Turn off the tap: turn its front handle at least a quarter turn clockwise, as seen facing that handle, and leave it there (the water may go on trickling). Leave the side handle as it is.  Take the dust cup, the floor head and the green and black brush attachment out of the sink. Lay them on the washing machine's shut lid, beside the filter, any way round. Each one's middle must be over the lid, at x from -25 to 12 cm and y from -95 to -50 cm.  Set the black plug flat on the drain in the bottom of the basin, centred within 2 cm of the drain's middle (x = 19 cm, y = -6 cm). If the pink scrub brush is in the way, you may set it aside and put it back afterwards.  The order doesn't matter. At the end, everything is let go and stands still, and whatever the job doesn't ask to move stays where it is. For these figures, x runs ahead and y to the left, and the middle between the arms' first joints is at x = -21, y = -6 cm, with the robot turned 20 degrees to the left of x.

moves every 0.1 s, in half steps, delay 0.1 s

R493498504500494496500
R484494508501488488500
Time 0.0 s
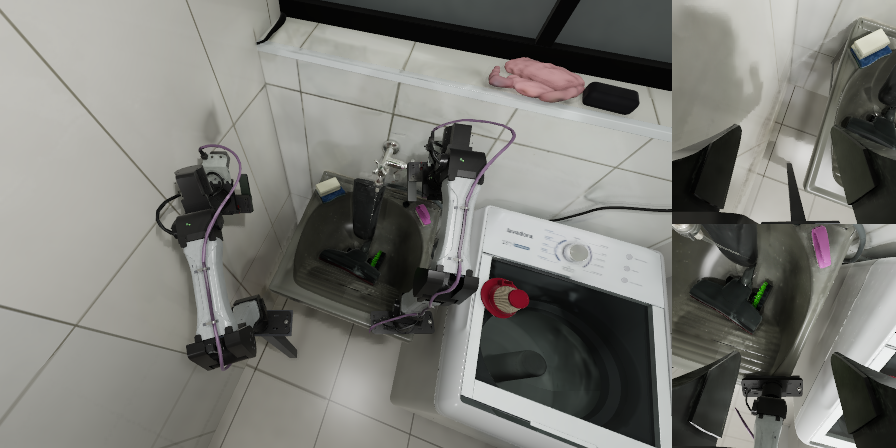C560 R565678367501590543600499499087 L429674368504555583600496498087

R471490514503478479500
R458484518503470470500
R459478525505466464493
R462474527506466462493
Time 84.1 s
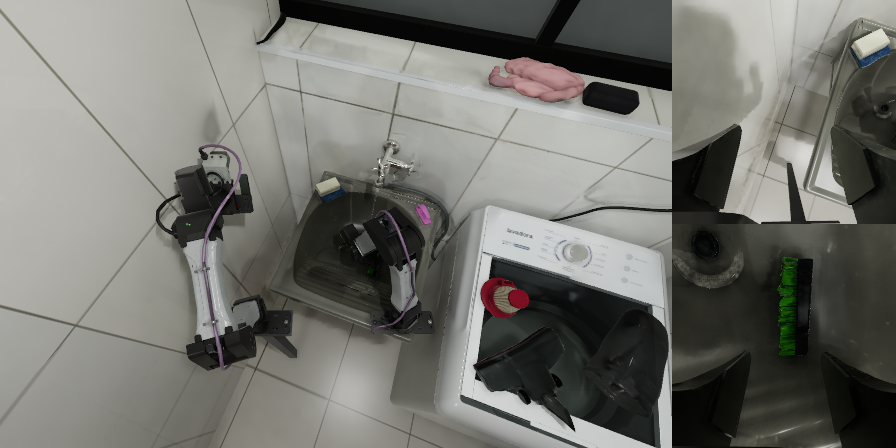C560 R537777361538587533587480455068 L429674368504555583600496498087

hold
R506510504
R514518506501502497500
R524534513
R531552518501504497500
R529548515
R526546516
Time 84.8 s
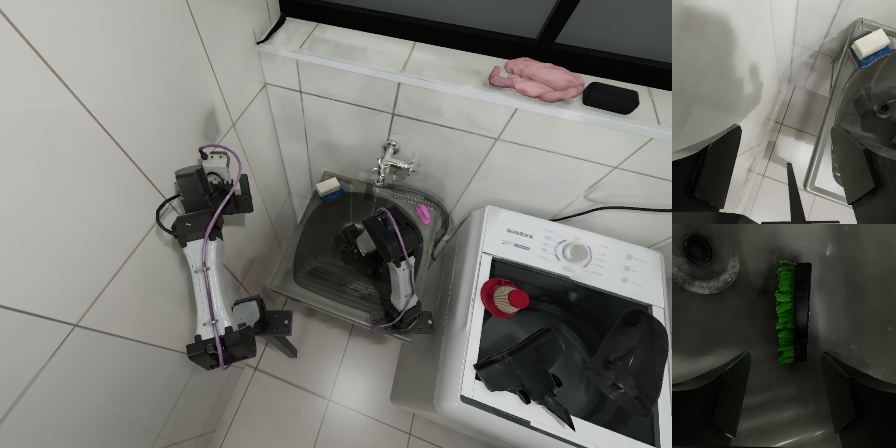C560 R539781362539587532586479453068 L429674368504555583600496498087

R519540522
R521544521
R517536516
R513532518
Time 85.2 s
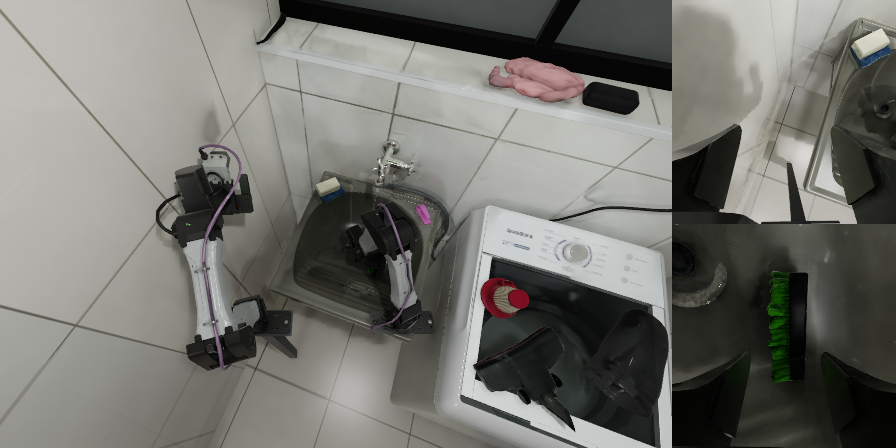C560 R542786363540586531585478453068 L429674368504555583600496498087

R511528519
R513530518
R513530518
R511530519
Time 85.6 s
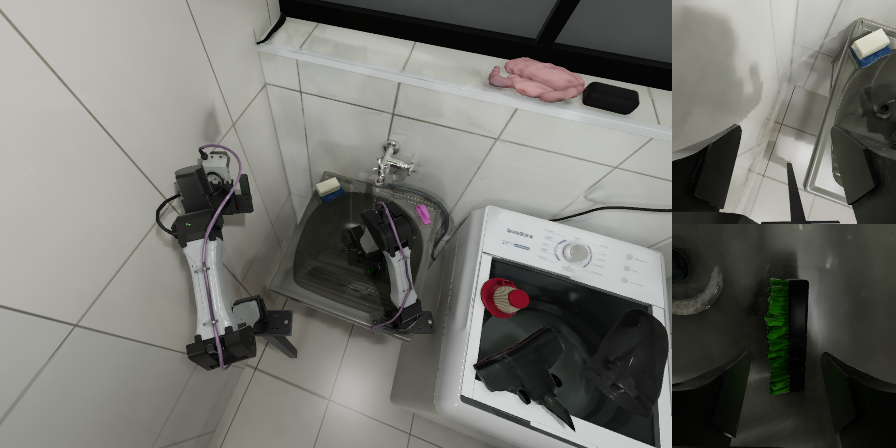C560 R543788364539586531586478453068 L429674368504555583600496498087

R511530522
R508526521
R507520519
R505516515
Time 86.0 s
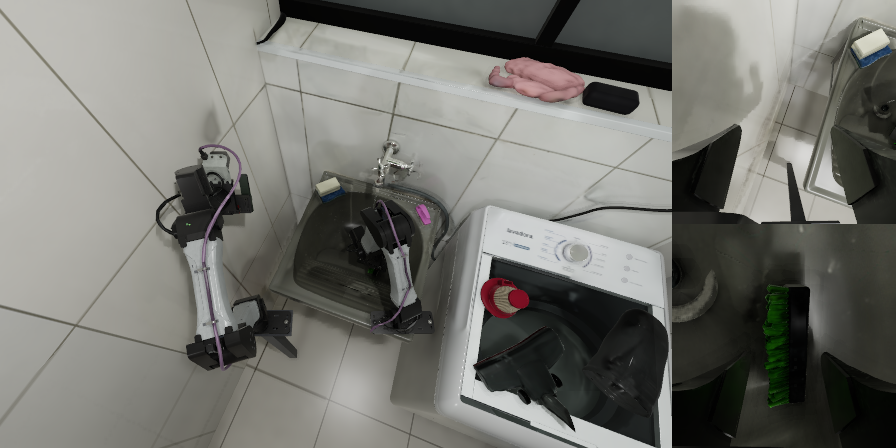C560 R544790365539586531586478453068 L429674368504555583600496498087

R505514515
R506514513
R506514513
R504512509
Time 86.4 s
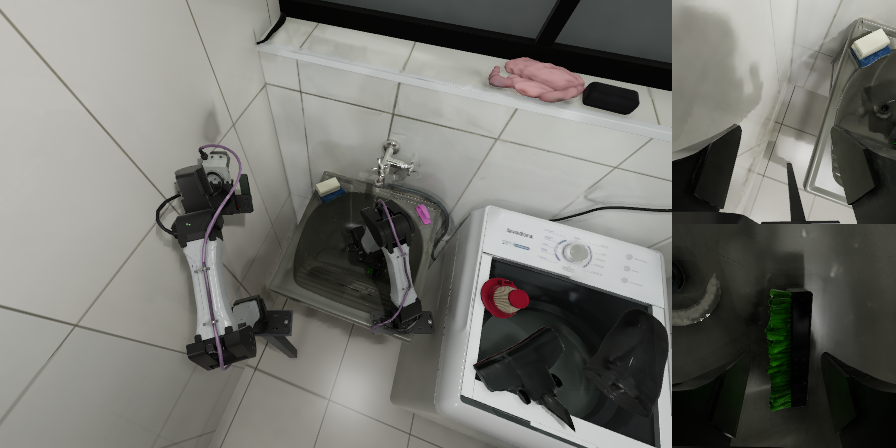C560 R544791366539586532586478453068 L429674368504555583600496498087

R501508506
R500502504
hold
hold
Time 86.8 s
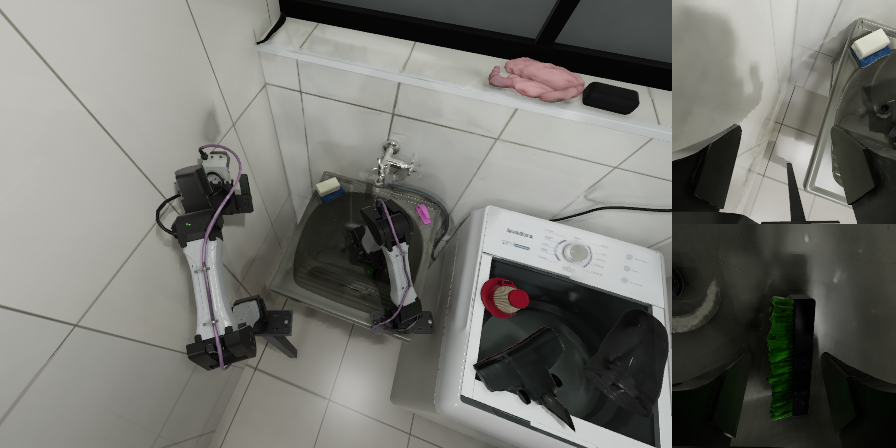C560 R545792367539586533586479454068 L429674368504555583600496498087

hold
hold
R500500500498500501460
R500500500498500501460
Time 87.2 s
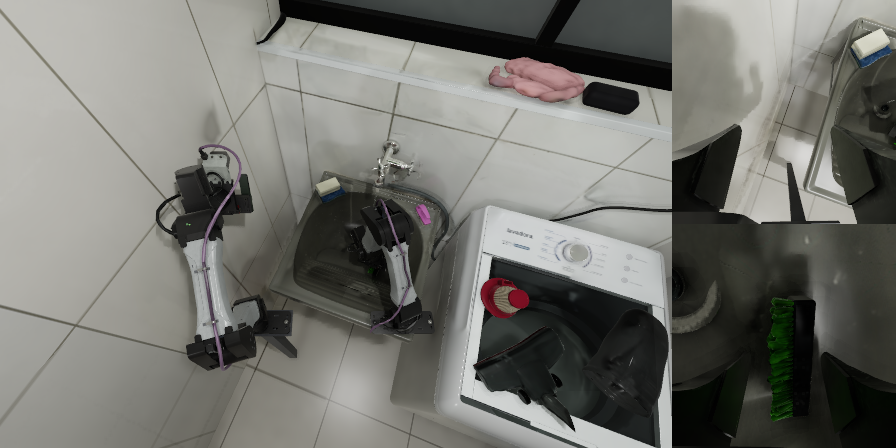C560 R545792367539586533586479454053 L429674368504555583600496498087

R501500497498500501460
R500500496500500500464
R502500495499500498464
R502500495499500498464
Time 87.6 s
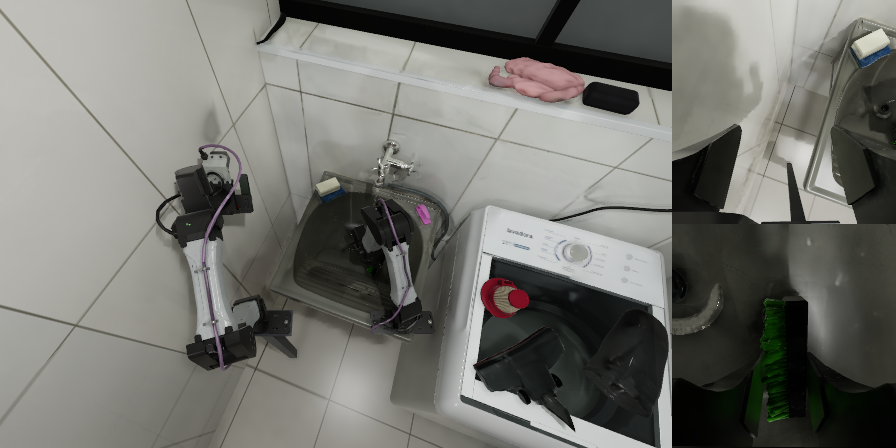C560 R544792367538586533586479453037 L429674368504555583600496498087

R500488496
R499474494
R497448495
R499422494
R502386495
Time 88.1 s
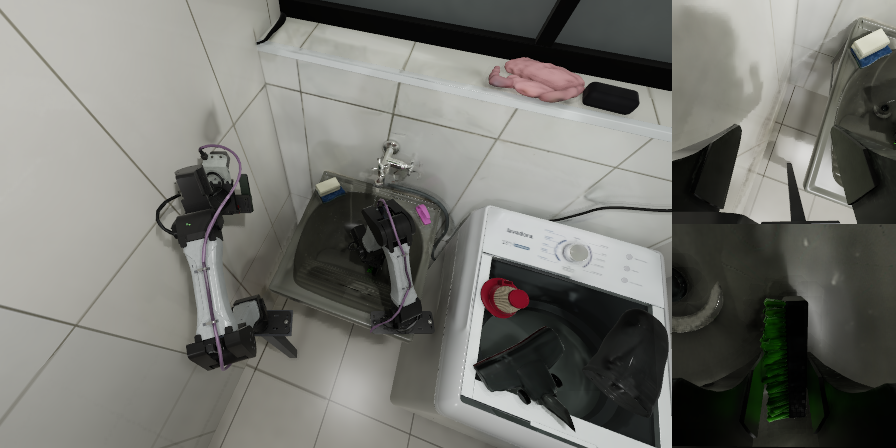C560 R544789367538586533586480453037 L429674368504555583600496498087

R508368489
R517360480494500496490
R525360474491500495490
R523406475488500495490
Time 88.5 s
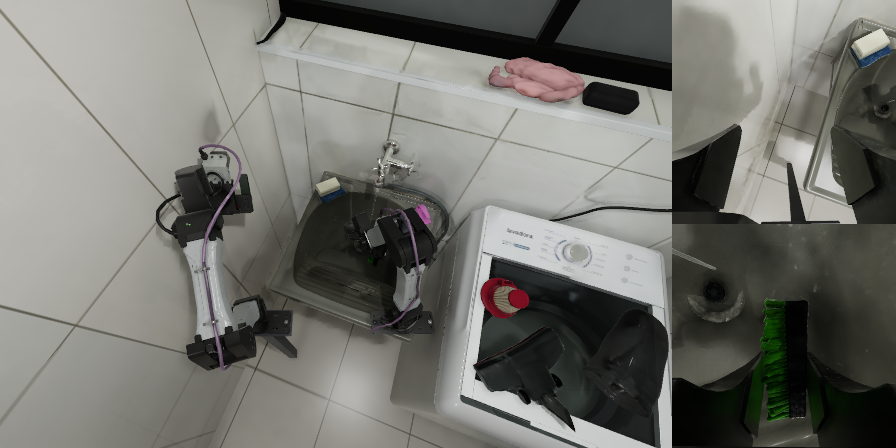C560 R544766370537585538586484453037 L429674368504555583600496498087

R518448478488500495490
R513484476487500495490
R508492480489500496490
R505490491
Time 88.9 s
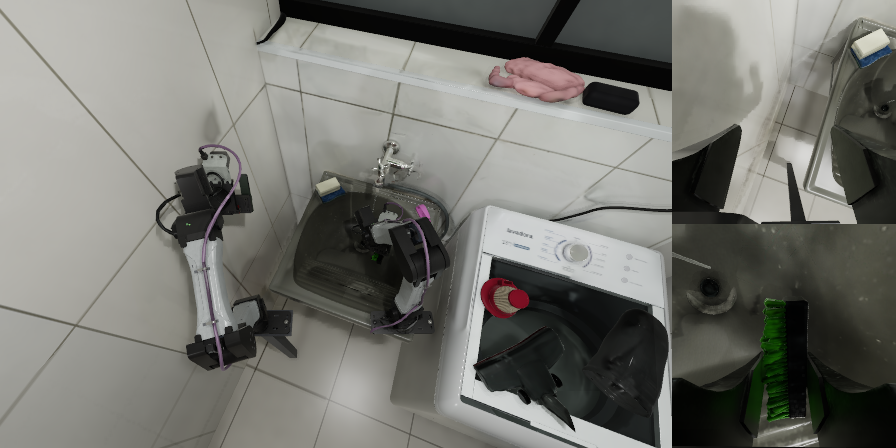C560 R546761368538586534586480453037 L429674368504555583600496498087

R502488499
R499488503
R498490505
R499492503
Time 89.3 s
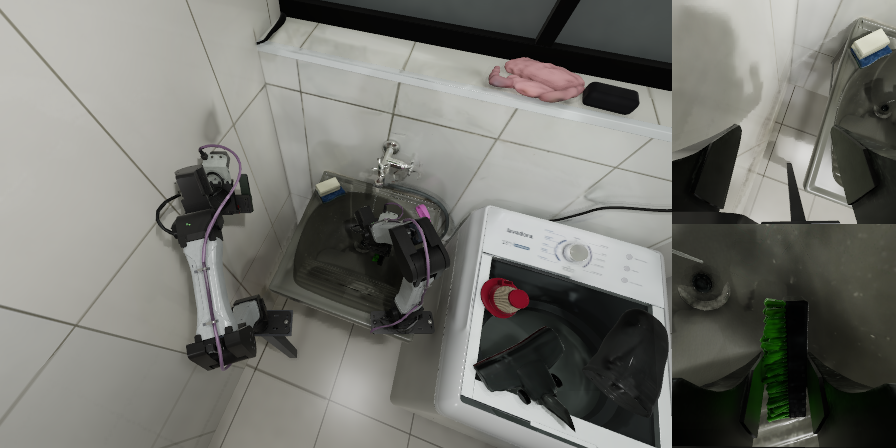C560 R546761367539586532586478453037 L429674368504555583600496498087

R499494503
R499494503
hold
hold
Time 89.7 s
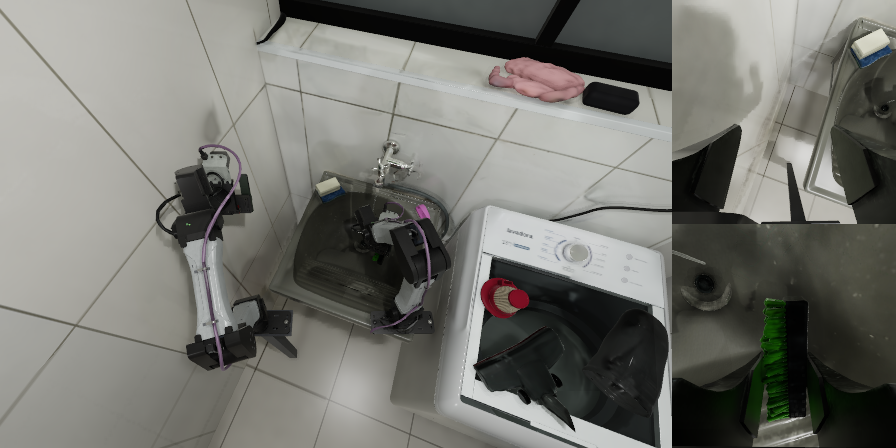C560 R546760367539586533586479453037 L429674368504555583600496498087

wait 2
R513480498502504499490
R524460495503510496490
R548426488506518495490
R566404481507524492490
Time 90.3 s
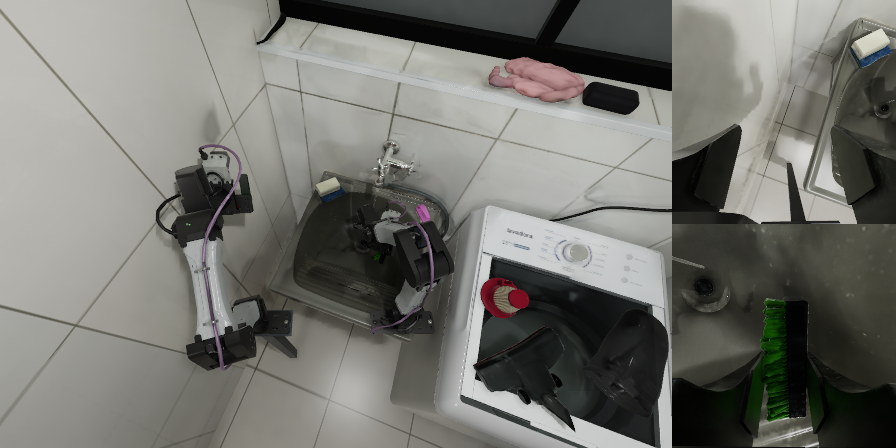C560 R549755367539586533584481450037 L429674368504555583600496498087

R584400472506528490490
R590406465504530489490
R589424459499526489490
R583434460495524489490
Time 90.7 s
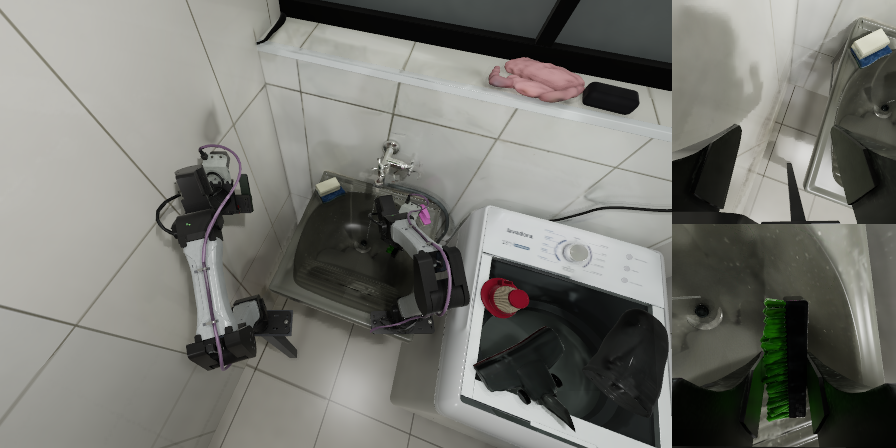C560 R560740365544584533576485437037 L429674368504555583600496498087

R577442462494522492490
R574446469494520492490
R574448469495520494490
R570450470493518495490
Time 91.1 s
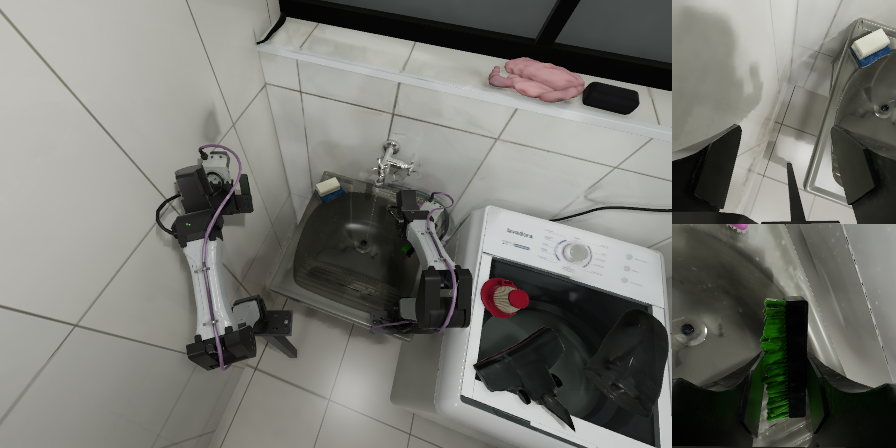C560 R572730361550583526566484427036 L429674368504555583600496498087

R568452471493518495490
R567454474492518497490
R567458474491520500490
R569458473491520500490
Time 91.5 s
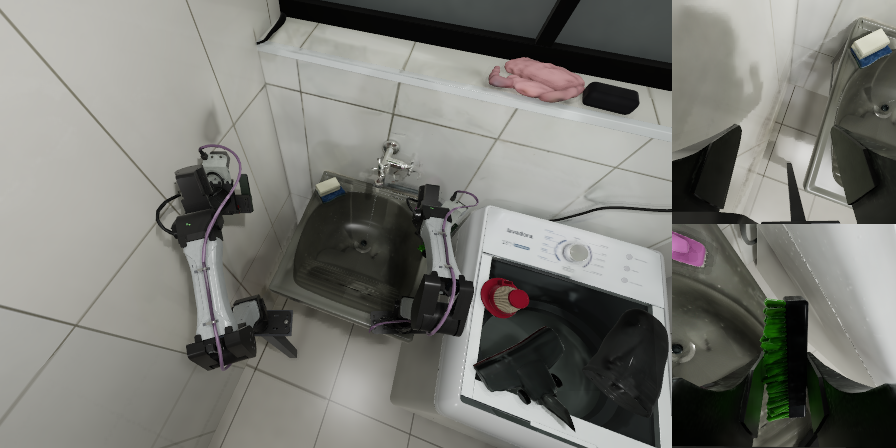C560 R585722356554582518555481419036 L429674368504555583600496498087

R568466476489520501490
R568474476488520503490
R569480477487520504490
R570482479489520505490
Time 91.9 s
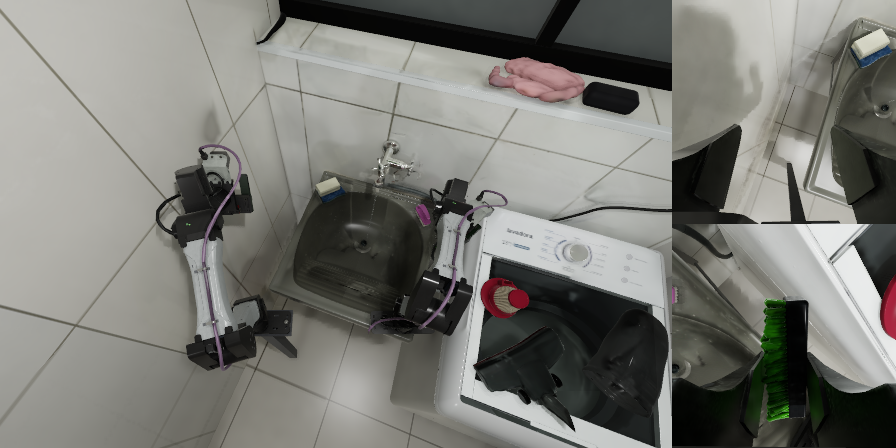C560 R597714351556582508543479412036 L429674368504555583600496498087

R571484481491520504490
R574488482493520504490
R575492481494518505490
R576494483495518504490
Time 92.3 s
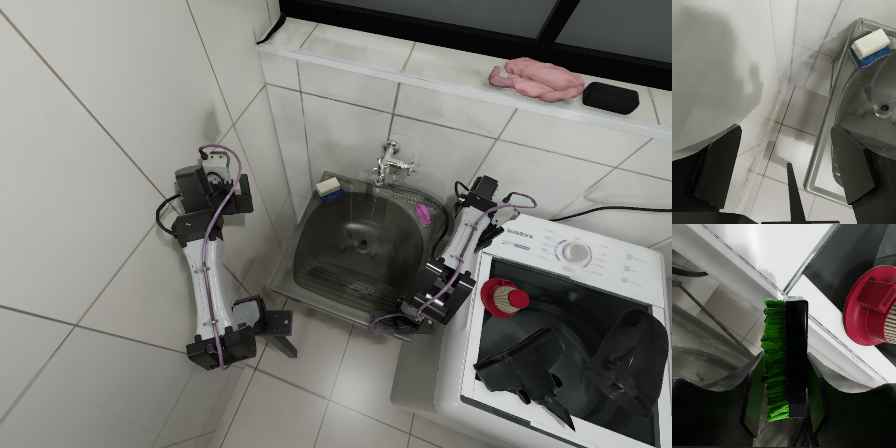C560 R610709347556583498530478407036 L429674368504555583600496498087

R578494482498516505490
R579496484502514504490
R581496483504512503490
R581498483505512502490
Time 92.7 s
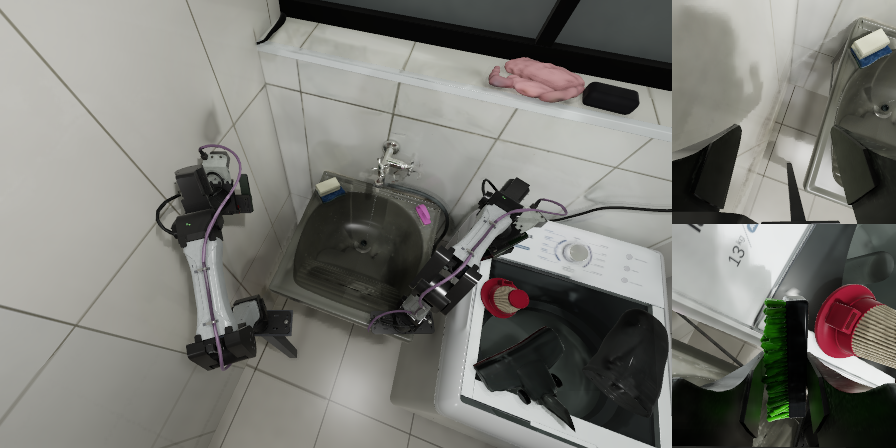C560 R622707342554584491518478404036 L429674368504555583600496498087

R582496485507510501490
R584496486509508500490
R585496483511508499490
R589496481513506498490
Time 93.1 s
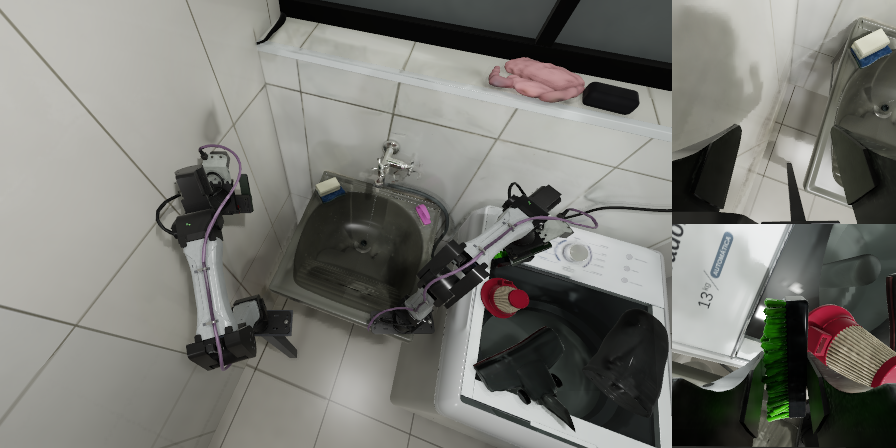C560 R635704334552585488509481402036 L429674368504555583600496498087

R590498478514506497490
R590498478516504497490
R591500476516504497490
R591502476516502497490
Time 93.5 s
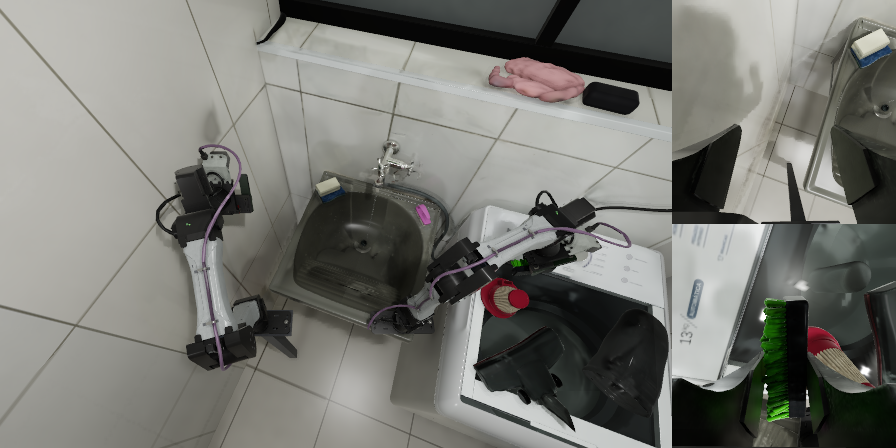C560 R644702327550586488502485401036 L429674368504555583600496498087

R591508473516502497490
R588512470516502497490
R587520469516502497490
R586526467516502497490
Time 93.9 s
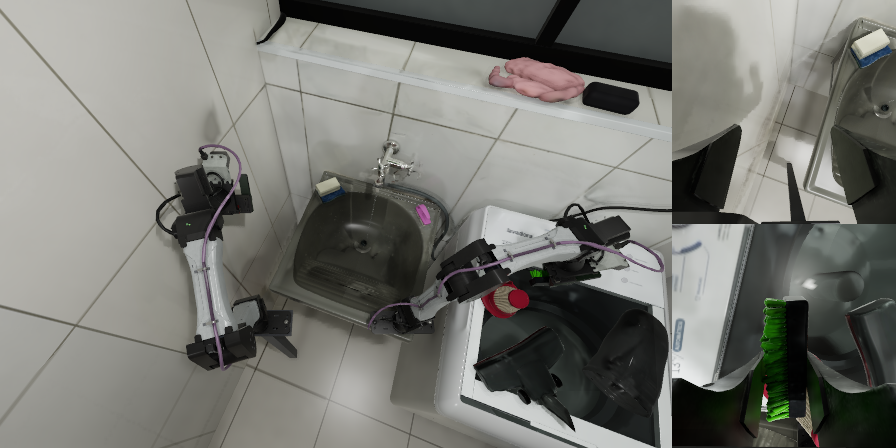C560 R654702318548587490496491400036 L429674368504555583600496498087

R586538467516502497490
R587546469515502495490
R583556478514502491490
R578556486513500489490
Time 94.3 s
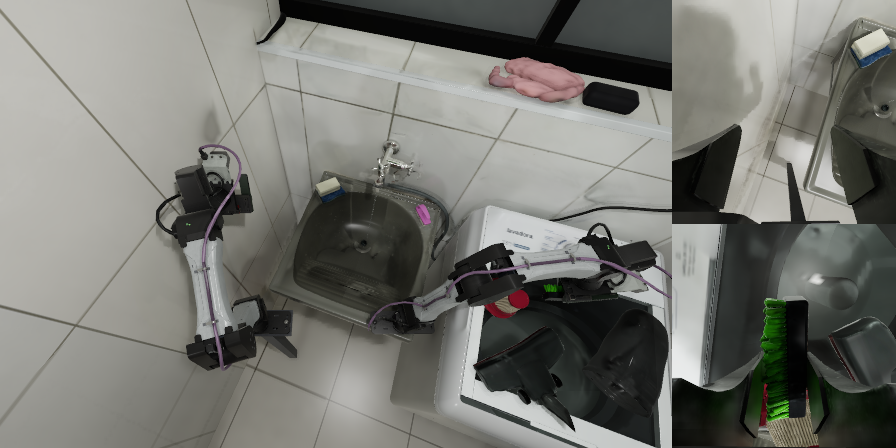C560 R662707309545589492491496401036 L429674368504555583600496498087

R569548495512498488490
R556556501510498488490
R546562507507498492490
R541562511505498493490
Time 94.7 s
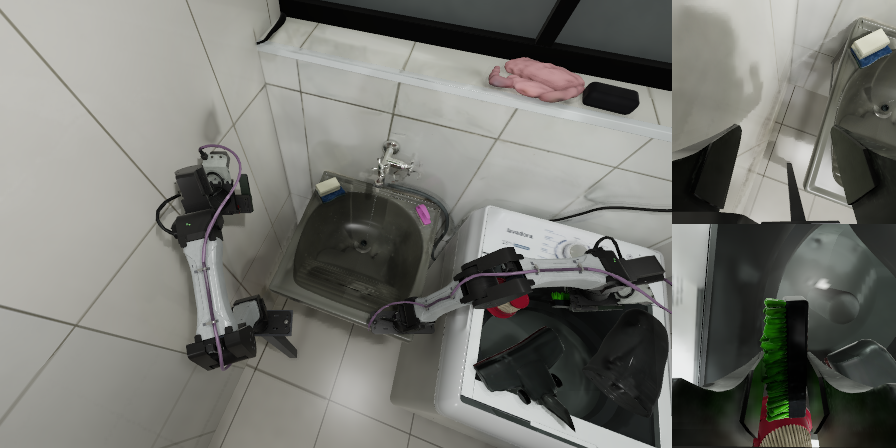C560 R668711306548587494489500401036 L429674368504555583600496498087

R541548511505496493490
R538544510505498493490
R535544512504498494490
R530548512505498496490
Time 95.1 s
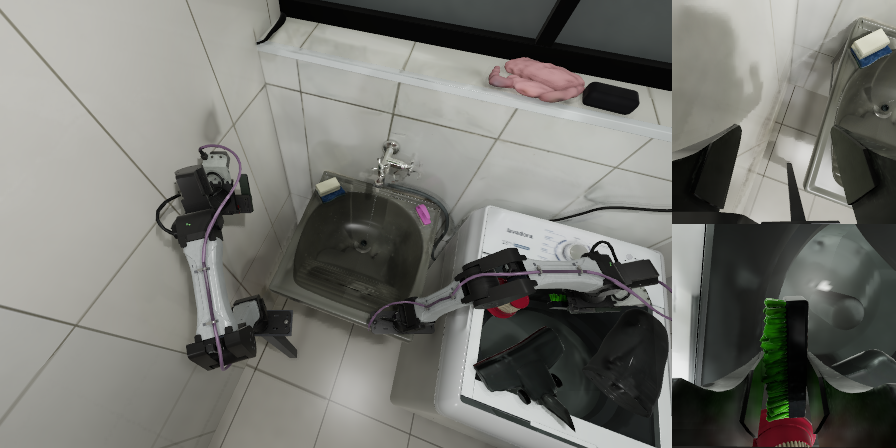C560 R670715306549587495489501401036 L429674368504555583600496498087

R528552511
R529552513
R527548514505498496490
R527540514505498496490
